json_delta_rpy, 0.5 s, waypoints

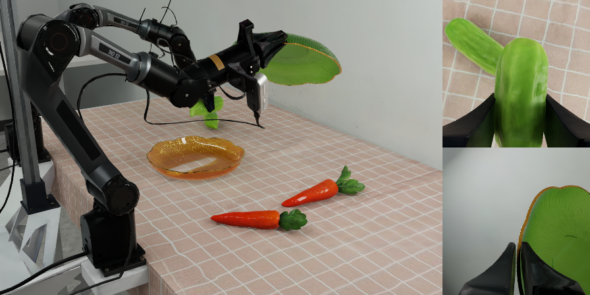R 352 -313 369, 94 -11 33, 35 35 -87, 5. L 487 191 88, 39 3 -92, 19 -98 5, 41. Camera -303 -1120 543, 51 78 -36, 84 -54 0

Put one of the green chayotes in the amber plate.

{"right": {"position": {"x": 0.0, "y": -0.2, "z": -0.2}, "rotation": {"roll": 0.1, "pitch": 0.0, "yaw": 0.0}, "grip": 0.00}, "left": {"position": {"x": -105.5, "y": -188.9, "z": 2.5}, "rotation": {"roll": 1.1, "pitch": 2.3, "yaw": -15.4}, "grip": 0.00}}
